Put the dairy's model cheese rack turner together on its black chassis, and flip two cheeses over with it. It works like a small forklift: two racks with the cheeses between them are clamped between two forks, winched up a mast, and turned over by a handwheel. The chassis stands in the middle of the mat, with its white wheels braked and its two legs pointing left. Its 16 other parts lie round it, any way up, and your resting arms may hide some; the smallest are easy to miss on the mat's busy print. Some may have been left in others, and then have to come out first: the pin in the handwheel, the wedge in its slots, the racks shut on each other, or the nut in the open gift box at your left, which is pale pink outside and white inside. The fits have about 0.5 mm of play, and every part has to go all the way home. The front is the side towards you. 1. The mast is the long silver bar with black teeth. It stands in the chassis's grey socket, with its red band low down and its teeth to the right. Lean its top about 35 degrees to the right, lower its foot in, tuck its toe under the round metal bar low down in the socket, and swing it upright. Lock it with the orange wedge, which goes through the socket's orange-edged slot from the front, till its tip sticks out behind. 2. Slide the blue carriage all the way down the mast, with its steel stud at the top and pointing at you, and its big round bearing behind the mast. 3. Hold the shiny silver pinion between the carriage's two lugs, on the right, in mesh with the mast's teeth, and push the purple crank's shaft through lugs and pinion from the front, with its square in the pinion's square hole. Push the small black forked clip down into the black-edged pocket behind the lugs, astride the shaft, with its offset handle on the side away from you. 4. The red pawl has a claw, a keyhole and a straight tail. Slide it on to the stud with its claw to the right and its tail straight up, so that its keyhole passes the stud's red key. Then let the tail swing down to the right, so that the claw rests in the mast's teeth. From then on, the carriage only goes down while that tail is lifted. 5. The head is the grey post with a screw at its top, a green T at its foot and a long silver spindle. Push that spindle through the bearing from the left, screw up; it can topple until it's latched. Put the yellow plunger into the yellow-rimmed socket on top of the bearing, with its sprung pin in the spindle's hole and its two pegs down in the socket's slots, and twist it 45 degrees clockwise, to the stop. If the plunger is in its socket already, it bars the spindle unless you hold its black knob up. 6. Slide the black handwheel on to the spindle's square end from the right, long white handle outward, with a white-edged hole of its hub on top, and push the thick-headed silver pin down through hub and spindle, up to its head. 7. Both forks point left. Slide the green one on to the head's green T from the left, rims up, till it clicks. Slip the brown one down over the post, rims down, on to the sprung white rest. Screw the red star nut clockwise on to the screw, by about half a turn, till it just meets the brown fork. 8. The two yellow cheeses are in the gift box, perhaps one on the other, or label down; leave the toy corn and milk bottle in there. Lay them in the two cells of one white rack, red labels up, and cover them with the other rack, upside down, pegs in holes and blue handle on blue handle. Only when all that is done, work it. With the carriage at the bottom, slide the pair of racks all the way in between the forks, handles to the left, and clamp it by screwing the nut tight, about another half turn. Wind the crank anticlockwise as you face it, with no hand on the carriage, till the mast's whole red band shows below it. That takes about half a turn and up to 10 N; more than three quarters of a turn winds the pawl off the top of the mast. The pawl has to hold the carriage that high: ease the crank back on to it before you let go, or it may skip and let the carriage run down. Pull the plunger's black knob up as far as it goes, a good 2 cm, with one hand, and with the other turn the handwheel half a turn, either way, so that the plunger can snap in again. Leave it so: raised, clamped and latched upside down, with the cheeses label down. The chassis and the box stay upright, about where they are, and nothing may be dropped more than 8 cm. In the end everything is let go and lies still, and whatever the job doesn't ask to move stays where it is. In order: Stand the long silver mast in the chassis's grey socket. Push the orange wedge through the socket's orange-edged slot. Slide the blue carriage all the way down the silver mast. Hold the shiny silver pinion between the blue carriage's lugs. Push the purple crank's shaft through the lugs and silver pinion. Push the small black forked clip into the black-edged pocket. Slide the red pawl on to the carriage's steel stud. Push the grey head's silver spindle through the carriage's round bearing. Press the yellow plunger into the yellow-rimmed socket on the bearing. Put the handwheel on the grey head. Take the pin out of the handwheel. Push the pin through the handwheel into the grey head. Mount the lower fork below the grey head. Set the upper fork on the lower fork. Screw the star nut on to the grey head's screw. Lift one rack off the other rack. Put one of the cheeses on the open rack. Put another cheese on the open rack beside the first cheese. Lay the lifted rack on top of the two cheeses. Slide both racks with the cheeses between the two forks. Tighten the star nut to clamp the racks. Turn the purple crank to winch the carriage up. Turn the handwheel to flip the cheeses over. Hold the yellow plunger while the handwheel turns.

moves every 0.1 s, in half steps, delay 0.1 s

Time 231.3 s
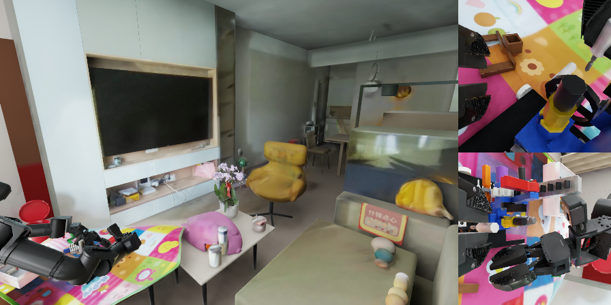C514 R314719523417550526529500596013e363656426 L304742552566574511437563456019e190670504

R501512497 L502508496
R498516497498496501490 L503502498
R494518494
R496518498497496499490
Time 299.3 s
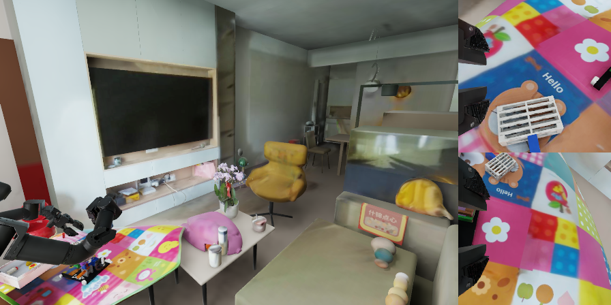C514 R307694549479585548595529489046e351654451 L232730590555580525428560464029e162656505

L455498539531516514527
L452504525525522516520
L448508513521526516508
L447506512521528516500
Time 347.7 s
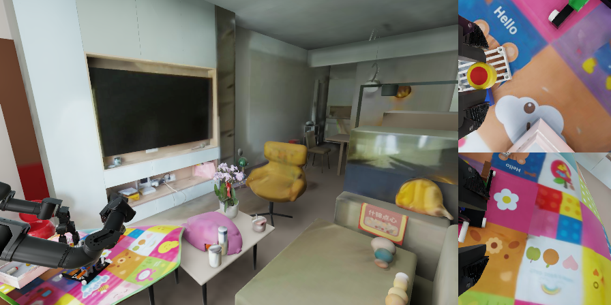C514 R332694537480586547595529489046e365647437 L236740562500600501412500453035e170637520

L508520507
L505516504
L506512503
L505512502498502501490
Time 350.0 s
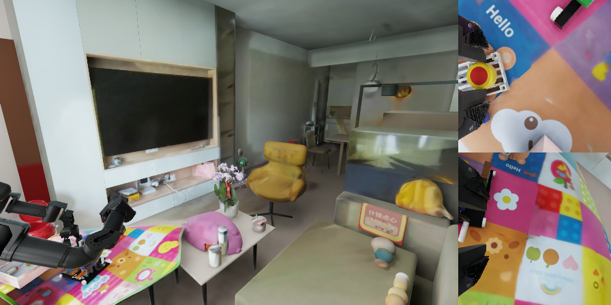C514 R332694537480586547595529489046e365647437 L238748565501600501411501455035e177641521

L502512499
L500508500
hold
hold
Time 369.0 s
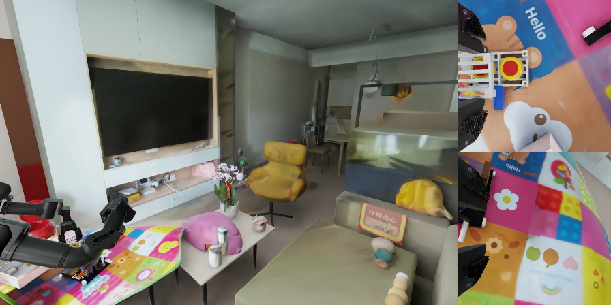C514 R332694537480586547595529489046e365647437 L233742568501600498424500434056e171643518

L515506487e504516495
L515510489502500499490
L513510490
L518510487
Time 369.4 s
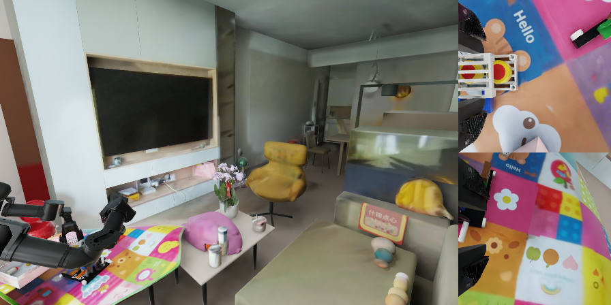C514 R332694537480586547595529489046e365647437 L236743566501600499425500434056e173645518

L513510490
L511510491501502502490
L509510492
L511508491
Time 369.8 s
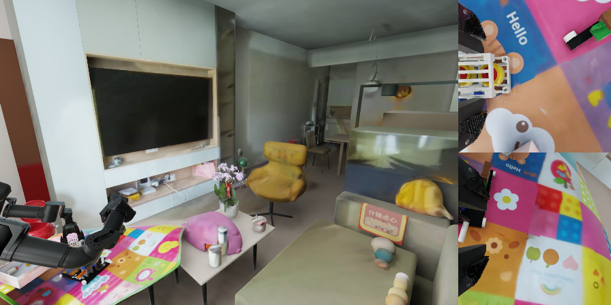C514 R332694537480586547595529489046e365647437 L238744565500600500424500435056e174646518

L508508491
L507508492
L506506494
L502504496
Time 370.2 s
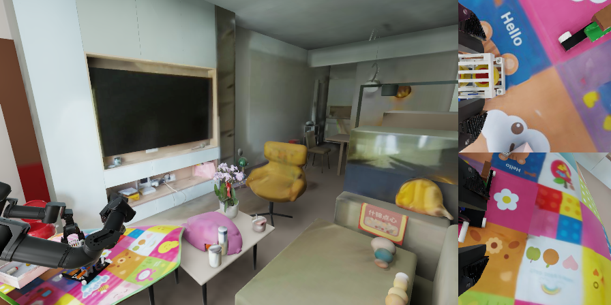C514 R332694537480586547595529489046e365647437 L239744564500600499424500435056e175647518

L501504497
hold
hold
hold
hold
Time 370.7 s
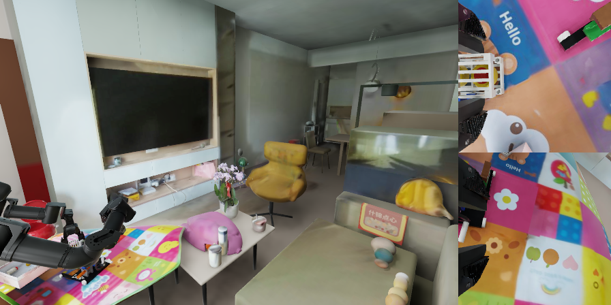C514 R332694537480586547595529489046e365647437 L239745563500600499424500435056e175647518

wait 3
L500506500
L500514500
L497510499
L497510499
L498510501
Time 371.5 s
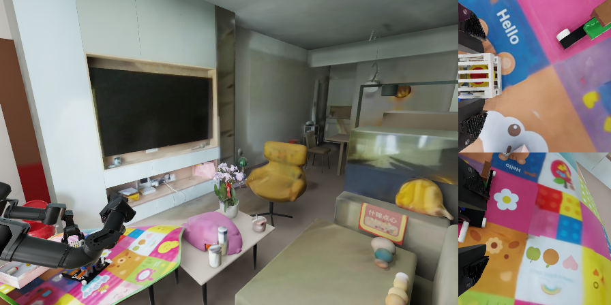C514 R332694537480586547595529489046e365647437 L239747564500600500424500435056e176648518

L500510500
L500510500
L500510500
L497512499
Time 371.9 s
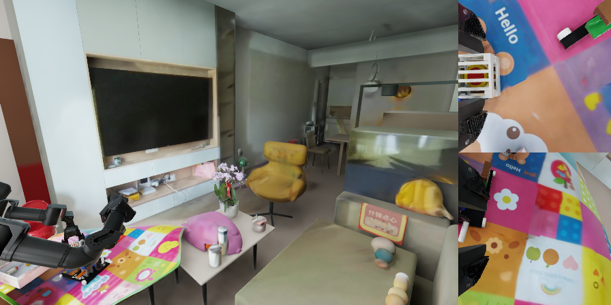C514 R332694537480586547595529489046e365647437 L239749564500600499424500435056e176649517

L499508498
hold
hold
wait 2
L500502500500500500514
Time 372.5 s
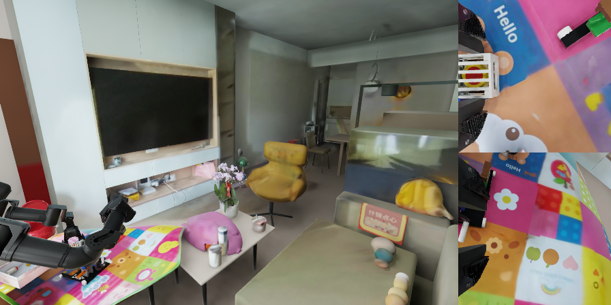C514 R332694537480586547595529489046e365647437 L239750564500600500424500435056e177649517

L500502500500500500513
L499502498500500500511
L498500501500500500506
hold
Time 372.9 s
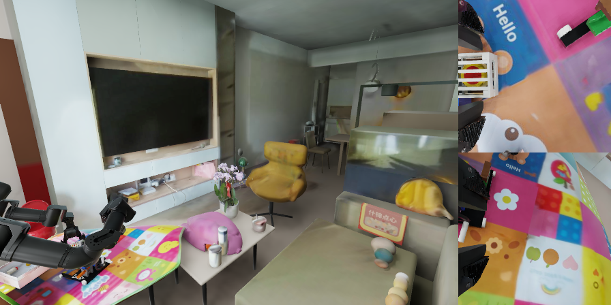C514 R332694537480586547595529489046e365647437 L239750563500600499424500435067e177649517

hold
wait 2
L498484501
L500468500
L502460503
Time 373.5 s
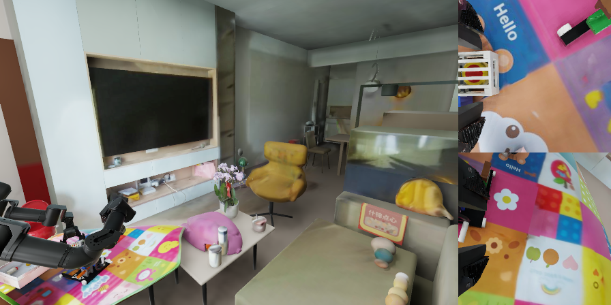C514 R332694537480586547595529489046e365647437 L239748563500600499424499435068e176648517

L504460502
L501474502
L503490501
hold
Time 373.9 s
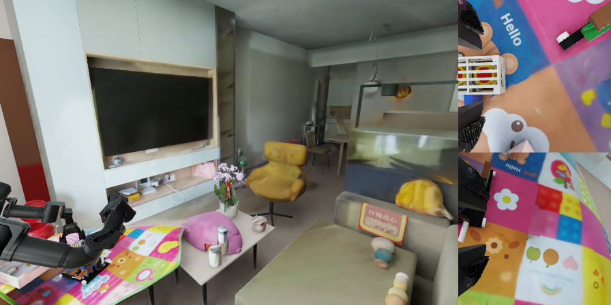C514 R332694537480586547595529489046e365647437 L239743563500600500424500435068e174646518

hold
L496492498499486494463
L492484498499470489463
L486484496498464488469
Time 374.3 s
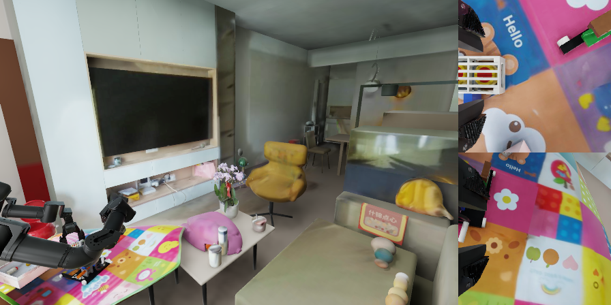C514 R332694537480586547595529489046e365647437 L238741563504600500431502427045e171646517

L490484494499466487485
L488486495499466487495
L487488494498466488500
L487490494498466488500
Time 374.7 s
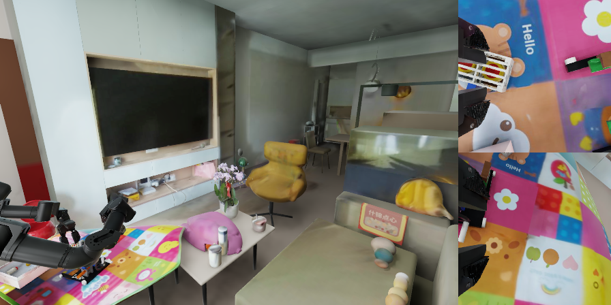C514 R332694537480586547595529489046e365647437 L236738563513599501453507412031e165646513

L490492494499466487500
L487496494499466487500
L487496494498466488500
L487498494498464488500
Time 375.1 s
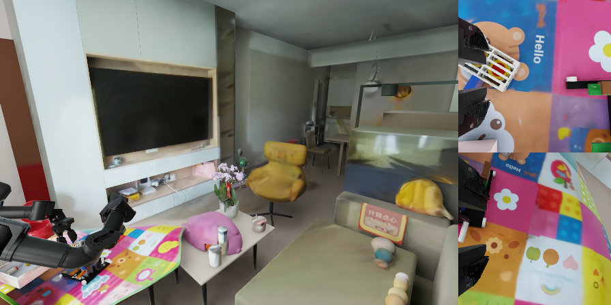C514 R332694537480586547595529489046e365647437 L233737562522597505477510403031e159647509

L488498495499466487500e477518472
L486500492499466487500e476520470
L486504492497464486500
L486504492497466486500
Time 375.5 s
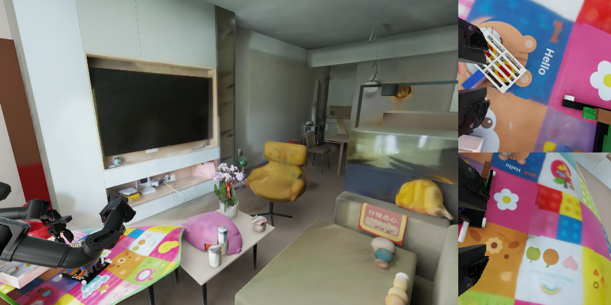C514 R332694537480586547595529489046e365647437 L231737561530595511504510401031e155650504

L485504494499466487500
L487506494498466488500
L487508494498464488500
L489510493497464486500
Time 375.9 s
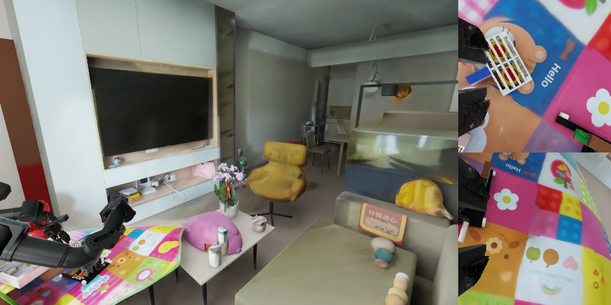C514 R332694537480586547595529489046e365647437 L228737562534592520530509405031e151653498

L490514490497466486500
L489516493498468488500
L491514492499474489500
L492512493498478492500e502534462
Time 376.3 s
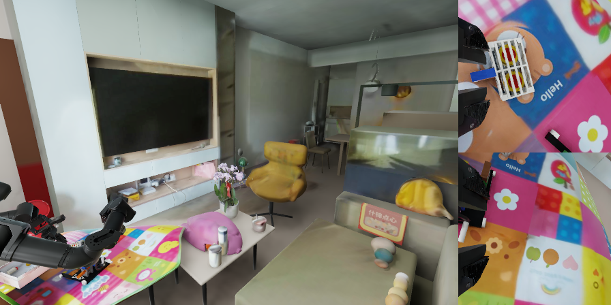C514 R332694537480586547595529489046e365647437 L226740561537589527551505414031e150658491

L497506495499488494500e504524475
L500506496499490494500
L496506500500486496500
L495510496499482494500
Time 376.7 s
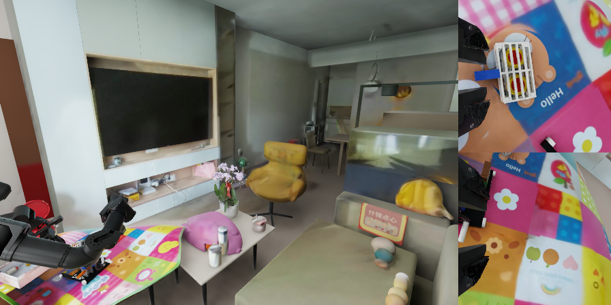C514 R332694537480586547595529489046e365647437 L225741560537588530560502420031e150663486

L495510496498482492500
L497506495499490494500
hold
hold
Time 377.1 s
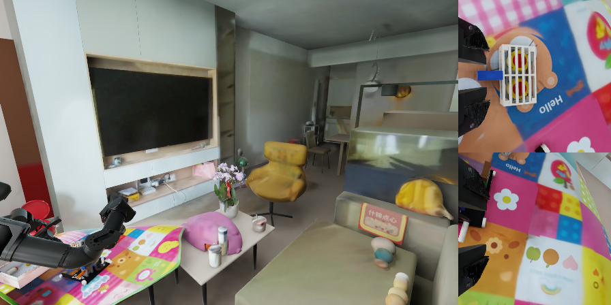C514 R332694537480586547595529489046e365647437 L224742560538587533566500425031e151665482

hold
hold
L507514505
L513526511501498502500
L517540513
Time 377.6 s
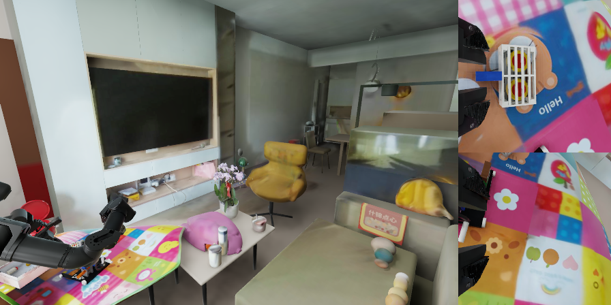C514 R332694537480586547595529489046e365647437 L225745561537587533566500425031e152666483

L521542516
L512528509
L506510503497502499469
L502500503500502500469
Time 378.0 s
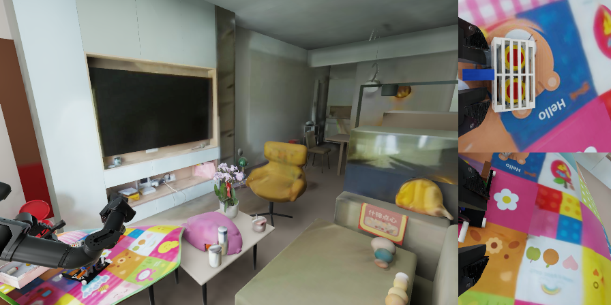C514 R332694537480586547595529489046e365647437 L228751563538587532566499425022e156669484

L499500503501500502479
L498500501500500500487
L500500500500500500487
L498500501500500500487
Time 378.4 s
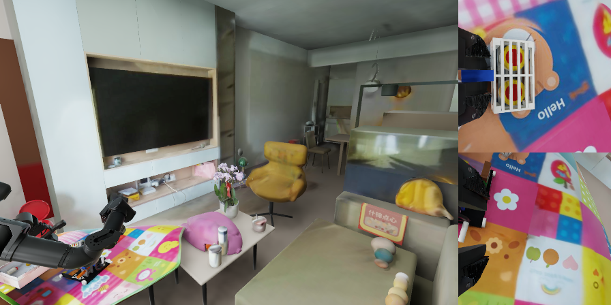C514 R332694537480586547595529489046e365647437 L228751563538587533566500425014e156668484

L498480501
L498460501
L500448504
L500448504
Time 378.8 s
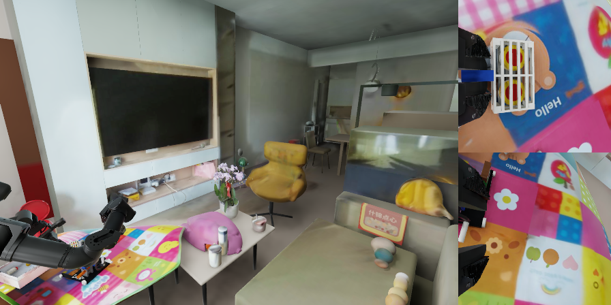C514 R332694537480586547595529489046e365647437 L227745563537587532566500425014e155668485

L502468503
L500486504
hold
hold
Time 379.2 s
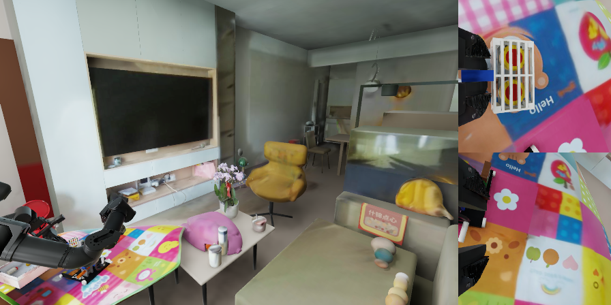C514 R332694537480586547595529489046e365647437 L227741563537587533566500425014e153665486

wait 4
L510500490500516500490
L519498477499532498490
L523498476500538500490
L521498477500538500490
L522498474500540500490
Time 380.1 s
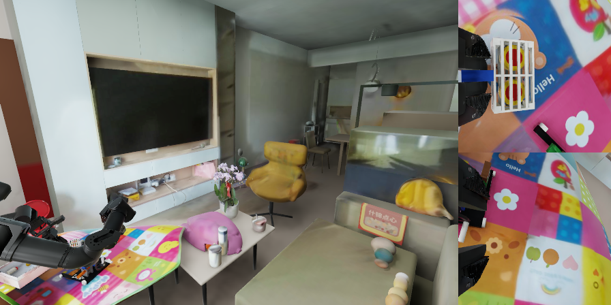C514 R332694537480586547595529489046e365647437 L232740558546586521545498411014e150660490

L518500476500538500490
L520500475500538500490
L521498477500538500490
L519498477499538498490
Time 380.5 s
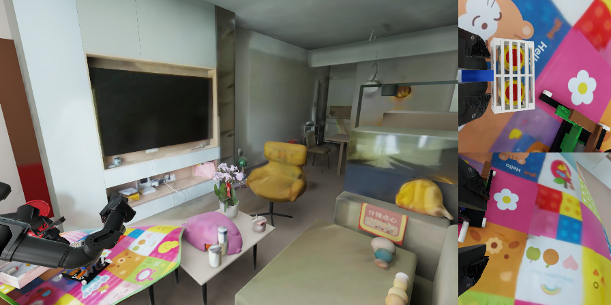C514 R332694537480586547595529489046e365647437 L237740552551586507518497402014e150655494

L519498477499538498490
L519500477498538501490
L521498477500538500490
L527498478499536498490
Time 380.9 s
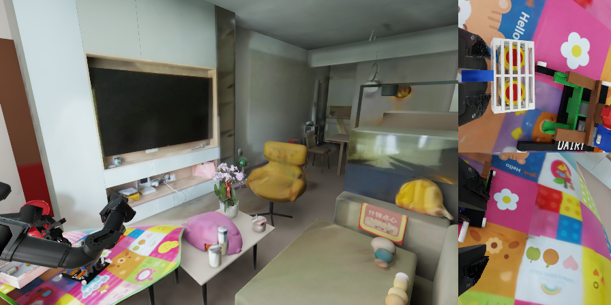C514 R332694537480586547595529489046e365647437 L241739546551586491489496401014e152654497

L525500479499532498490
L518500487500520500490
L515502494500510500490
L518502495
